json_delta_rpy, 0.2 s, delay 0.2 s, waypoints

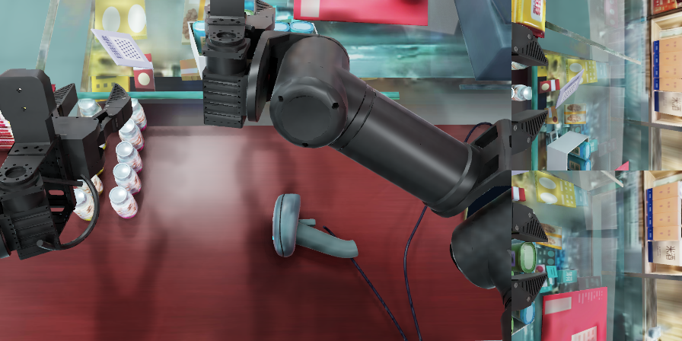R 641 3 261, 81 -2 -58, -2 -100 0, 39. L 518 209 230, 82 0 -57, 0 -100 0, 56. Camera 149 2 868, 37 -3 -93, -1 -100 2

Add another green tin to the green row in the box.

{"right": {"position": {"x": 10.9, "y": 10.1, "z": 2.4}, "rotation": {"roll": 0.0, "pitch": -0.4, "yaw": 0.0}, "grip": 0.28}, "left": {"position": {"x": 0.3, "y": 0.8, "z": 0.2}, "rotation": {"roll": -0.1, "pitch": -0.6, "yaw": -0.4}}}
